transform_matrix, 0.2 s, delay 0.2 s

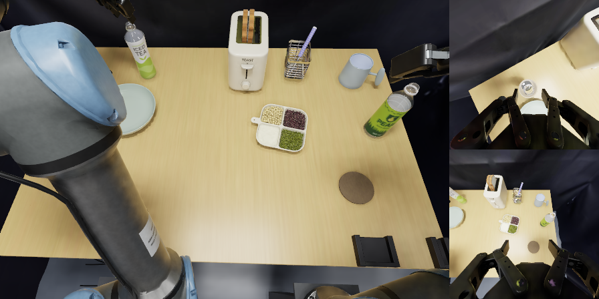R 379 -310 422, 48 -1 -88, 0 -100 1, 87. L 785 324 245, 29 -18 -94, -50 -86 1, 56. Camera 74 -8 740, 46 3 -89, 3 -100 -2
right matrix: 0.877 0.001 0.480 0.379 0.005 -1.000 -0.008 -0.310 0.480 0.009 -0.877 0.422; gripper: 0.087
left matrix: 0.815 -0.502 0.289 0.785 -0.469 -0.865 -0.180 0.324 0.341 0.011 -0.940 0.245; gripper: 0.056

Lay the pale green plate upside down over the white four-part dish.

left matrix: 0.813 -0.503 0.293 0.784 -0.470 -0.864 -0.179 0.325 0.343 0.007 -0.939 0.286
